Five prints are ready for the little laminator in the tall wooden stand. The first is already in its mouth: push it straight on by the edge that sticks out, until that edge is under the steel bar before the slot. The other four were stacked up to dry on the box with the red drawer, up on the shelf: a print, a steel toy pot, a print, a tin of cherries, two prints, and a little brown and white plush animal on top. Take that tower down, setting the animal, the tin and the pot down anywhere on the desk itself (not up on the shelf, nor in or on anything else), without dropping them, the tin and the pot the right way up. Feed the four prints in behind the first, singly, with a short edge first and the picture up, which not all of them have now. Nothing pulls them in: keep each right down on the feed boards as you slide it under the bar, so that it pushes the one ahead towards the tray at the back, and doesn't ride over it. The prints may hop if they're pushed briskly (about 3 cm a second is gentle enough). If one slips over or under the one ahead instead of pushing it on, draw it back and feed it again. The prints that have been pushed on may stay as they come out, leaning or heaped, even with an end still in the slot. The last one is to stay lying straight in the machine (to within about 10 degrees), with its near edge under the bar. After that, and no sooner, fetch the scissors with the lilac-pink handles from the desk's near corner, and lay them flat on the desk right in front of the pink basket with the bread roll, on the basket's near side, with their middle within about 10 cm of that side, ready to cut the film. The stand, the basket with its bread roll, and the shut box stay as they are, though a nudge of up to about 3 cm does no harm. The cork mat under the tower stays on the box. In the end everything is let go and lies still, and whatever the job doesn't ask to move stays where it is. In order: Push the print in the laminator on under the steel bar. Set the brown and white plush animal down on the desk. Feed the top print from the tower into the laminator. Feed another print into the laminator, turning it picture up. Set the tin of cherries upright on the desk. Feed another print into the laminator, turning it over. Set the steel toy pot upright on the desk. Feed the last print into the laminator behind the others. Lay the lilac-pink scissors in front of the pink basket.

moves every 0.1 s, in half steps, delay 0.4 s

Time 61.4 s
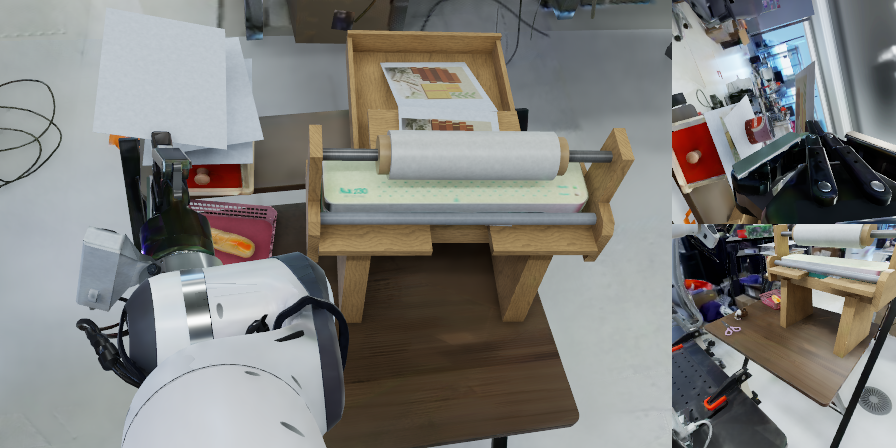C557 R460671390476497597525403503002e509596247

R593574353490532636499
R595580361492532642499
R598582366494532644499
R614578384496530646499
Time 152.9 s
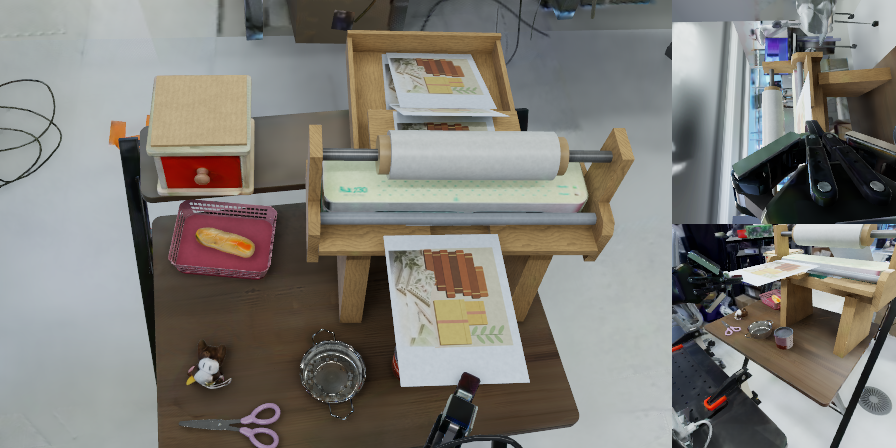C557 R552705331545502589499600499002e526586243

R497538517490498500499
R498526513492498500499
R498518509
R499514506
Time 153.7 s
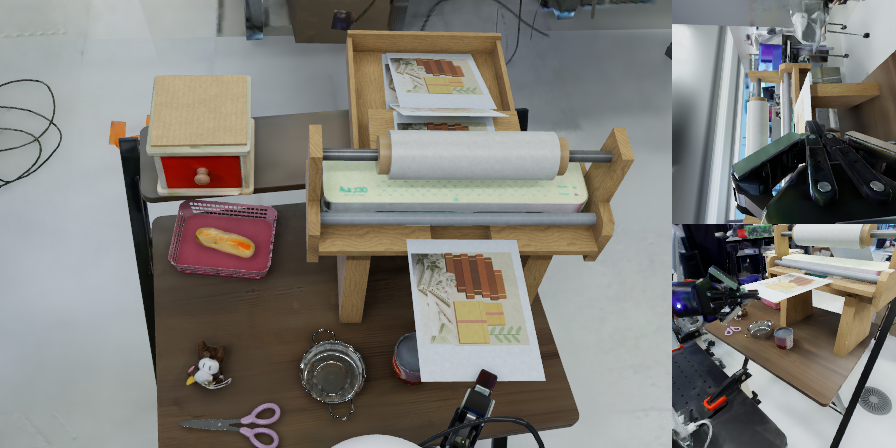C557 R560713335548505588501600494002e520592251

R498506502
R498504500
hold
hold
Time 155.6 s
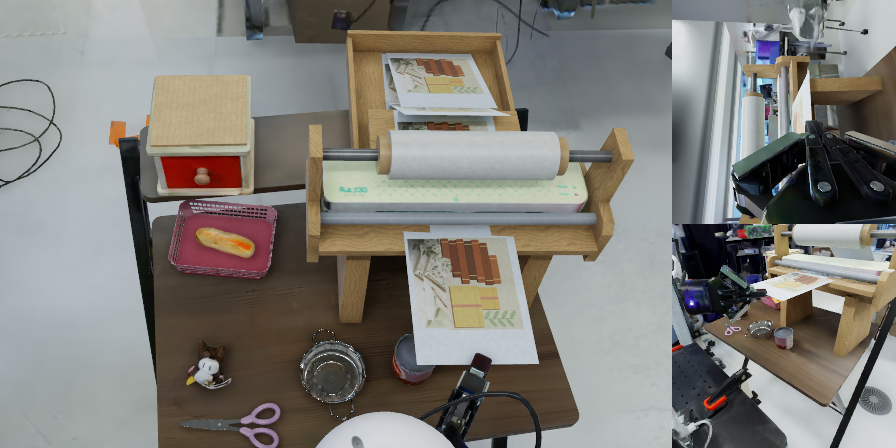C557 R559714341547506588500600493002e521593254

R507502523
R507502523
R505502526
R505500526
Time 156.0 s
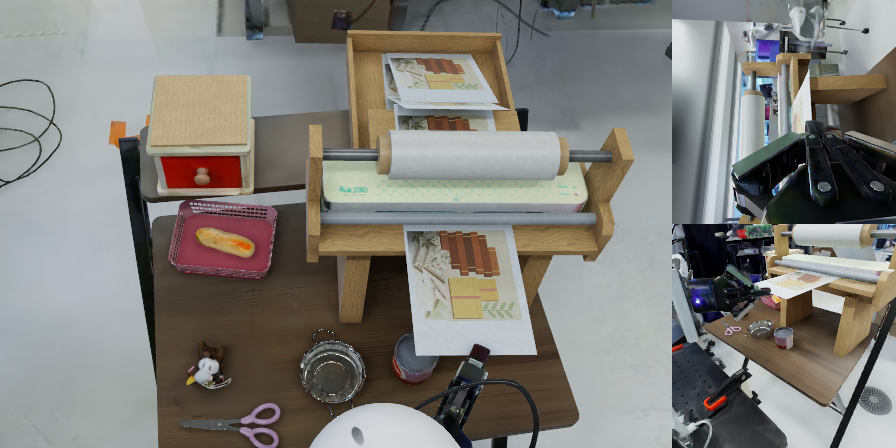C557 R559714345547506588500600493002e520594255

R505500526
R505500524
R507502523
R507502523
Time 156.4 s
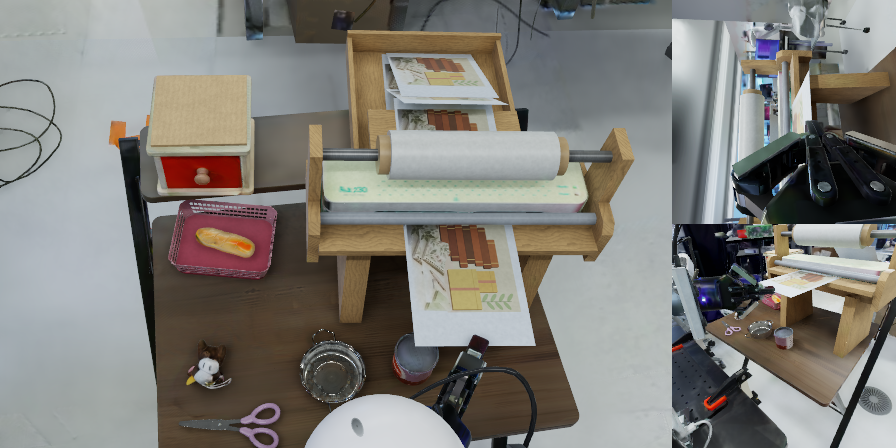C557 R559714348547506588500600493002e520594256

R507502523
R505502524
R505502524
R505500524
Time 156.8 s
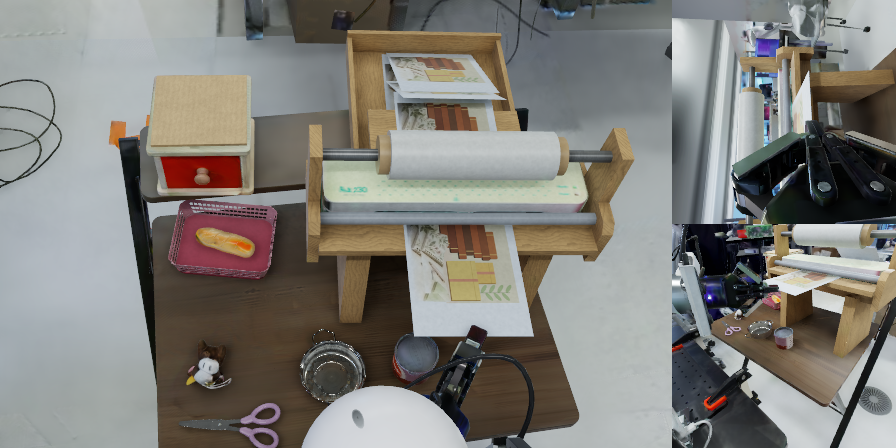C557 R559714351547506588500600493002e520595257

R505500524
R505500524
R505502524
R505502526
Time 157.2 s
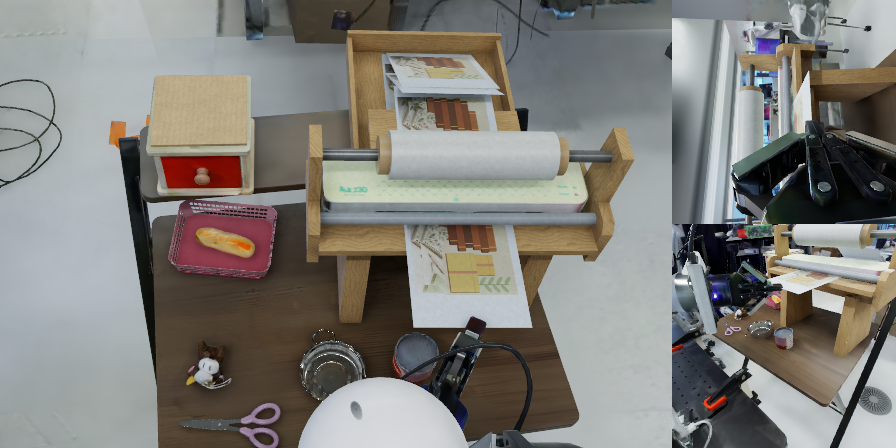C557 R559714354547506588500600493002e519596258

R505502526
R505502526
R505502524
R505500524
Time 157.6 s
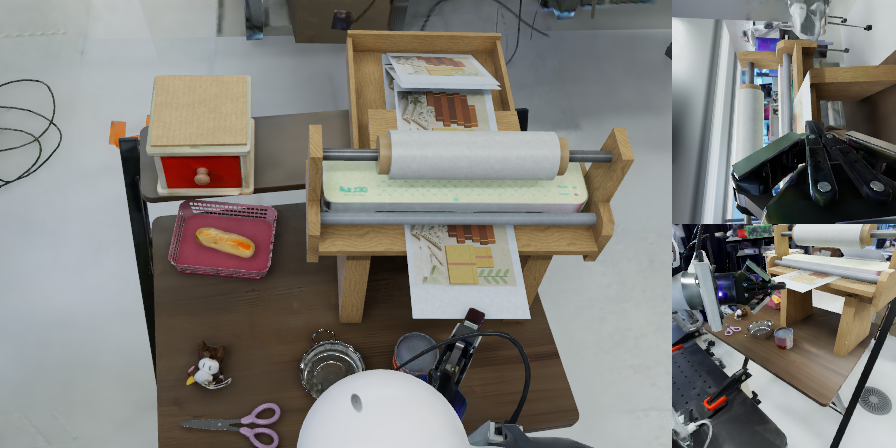C557 R559714357547506588500600493002e519597259

R503500524
R503500524
R503500524
R503502524
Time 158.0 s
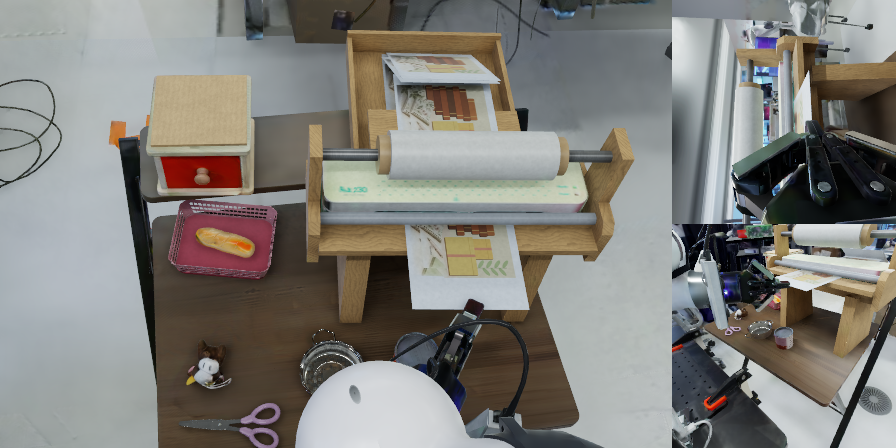C557 R559714360547506588500600493002e519597260

R504502522
R504502518
R504502511
R504500507
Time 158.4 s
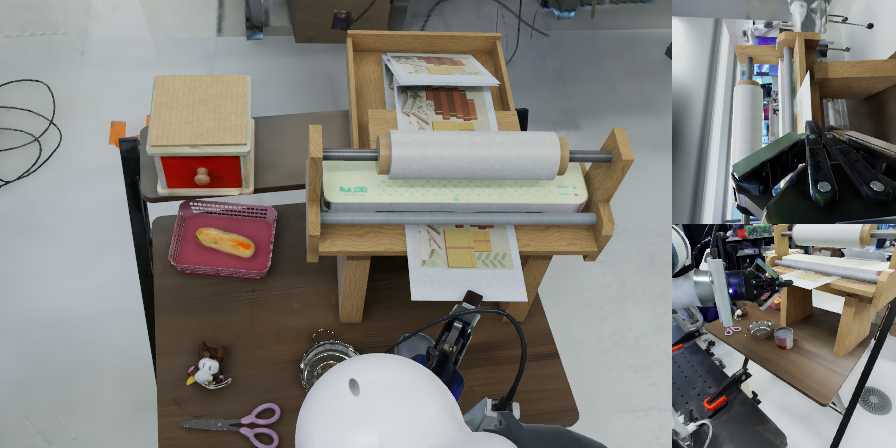C557 R559714363547506588500600493002e519598261

R503500504
R503500504
hold
hold
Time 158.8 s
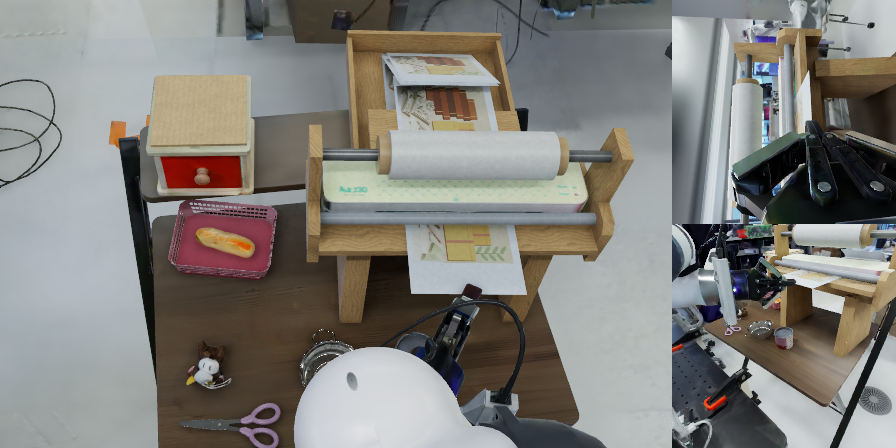C557 R559714366547506588500600493002e518599262

hold
hold
hold
hold
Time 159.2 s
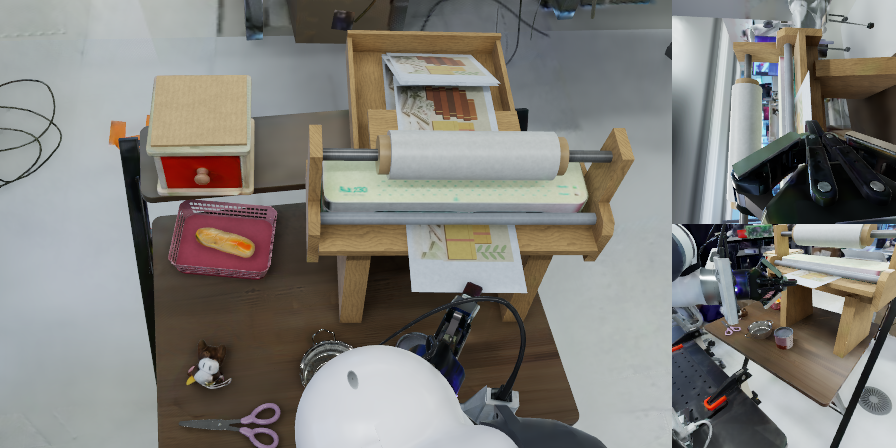C557 R559714366547507588500600492002e518599262

hold
hold
hold
R498500502506500501498
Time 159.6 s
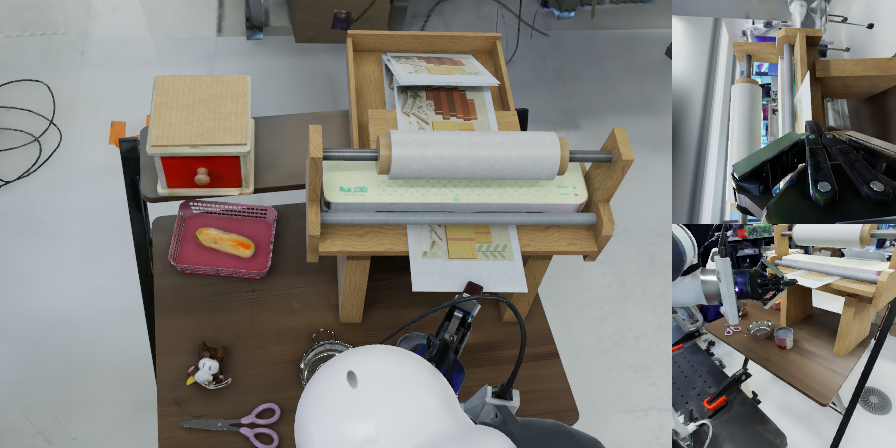C557 R559714366547507588500600492002e518599262

R499500506511500502498
R499498516516500501498
R497498527523500502498
R497496537521500502498
R495494546519500502499
R496492550515500503499
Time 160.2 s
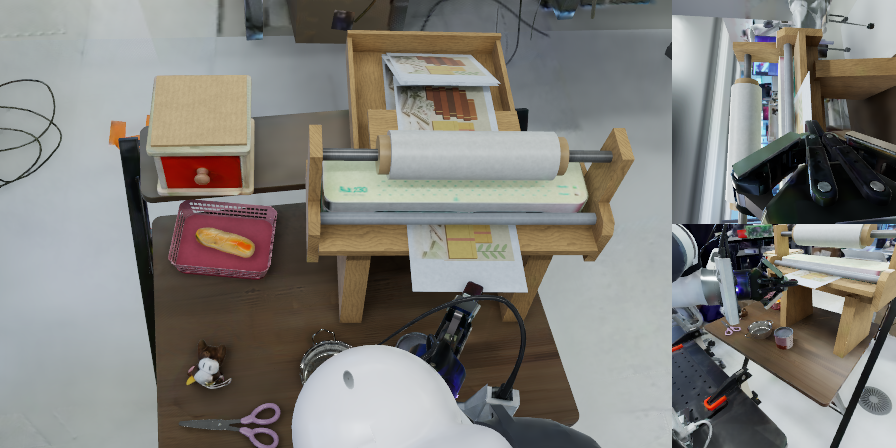C557 R559714366547507588501600492002e518600262

R498492551513502504499
R502492553511502504499
R503492555509504504499
R503492555507504507499
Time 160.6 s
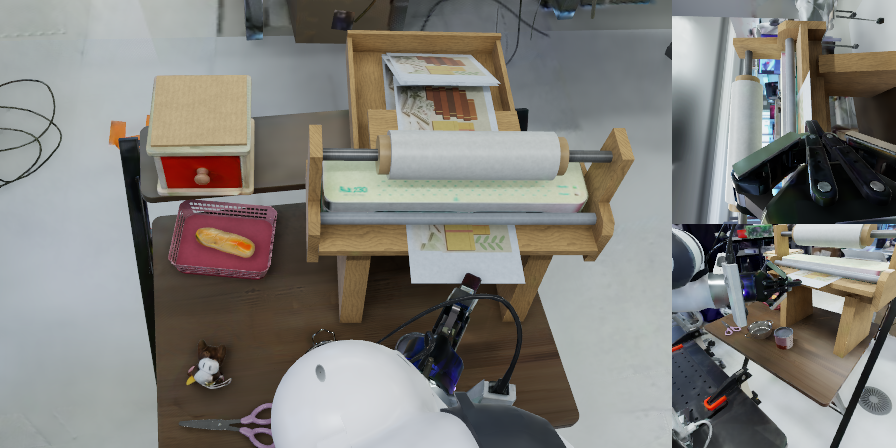C557 R559715371546502589502600497002e514604266

R503492556507504505499
R503492548507502505499
R504492542507502503499
R504492530505502503499
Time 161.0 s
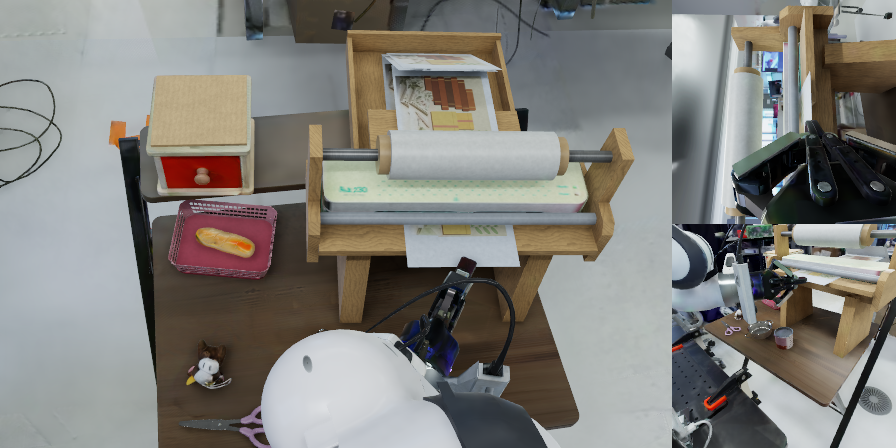C557 R558715377546500589502600499002e513607268

R502494520
R501494514
R500494510
R502494508
